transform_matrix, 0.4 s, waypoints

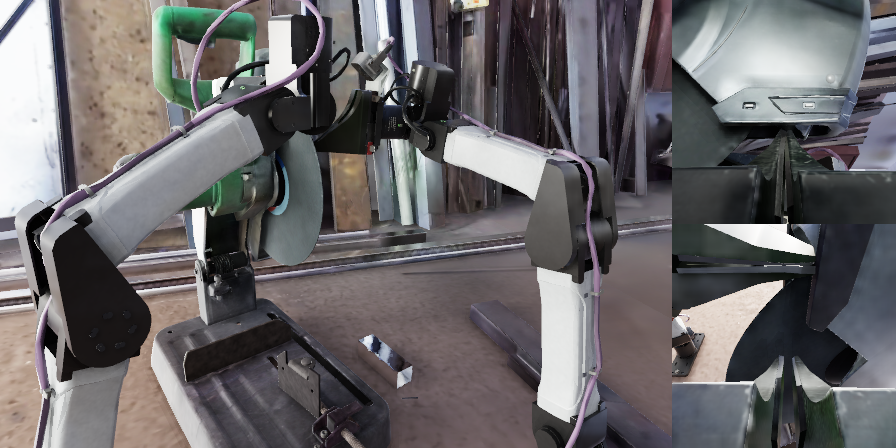R 369 -54 454, -1 100 5, 100 1 -1, 7. L 369 -31 525, 100 0 -1, 1 1 100, 0. Camera -321 118 577, 90 -26 -35, -27 -96 1
right matrix: 0.007 1.000 -0.013 0.369 -0.052 0.013 0.999 -0.054 0.999 -0.007 0.052 0.454; gripper: 0.007
left matrix: 0.001 0.008 1.000 0.369 1.000 0.007 -0.001 -0.031 -0.007 1.000 -0.008 0.525; gripper: 0.000

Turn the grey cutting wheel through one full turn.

right matrix: 0.013 1.000 -0.011 0.370 -0.051 0.011 0.999 -0.052 0.999 -0.012 0.051 0.451; gripper: 0.006
left matrix: 0.001 0.008 1.000 0.369 1.000 0.006 -0.001 -0.031 -0.006 1.000 -0.008 0.525
